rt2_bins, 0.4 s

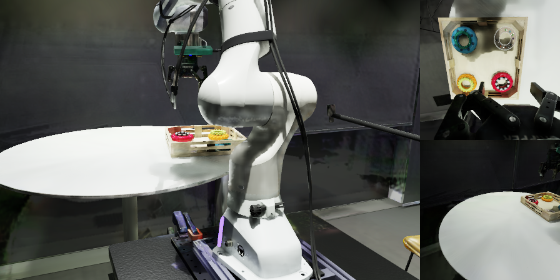R 672 -86 207, 0 0 -100, 21 98 0, 88. Camera -641 381 359, 89 -38 -23, -39 -92 0

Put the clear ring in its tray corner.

1 128 128 128 128 128 128 0
